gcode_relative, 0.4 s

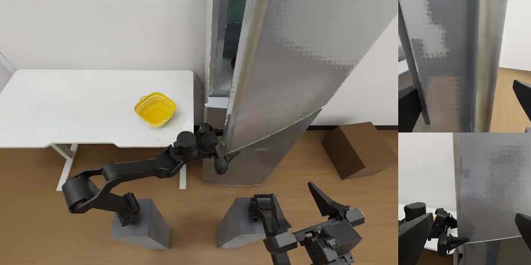R -41 -205 541, 97 26 0, 26 -97 1, 86. L 199 -131 339, 33 -94 -8, -94 -33 -1, 86. Camera -161 8 964, 54 -3 -84, -2 -100 3

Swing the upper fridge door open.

T2 G91 G1 X-18.7 Y-8.6 Z0.6 A0.0 B0.0 C-1.1 S86.0
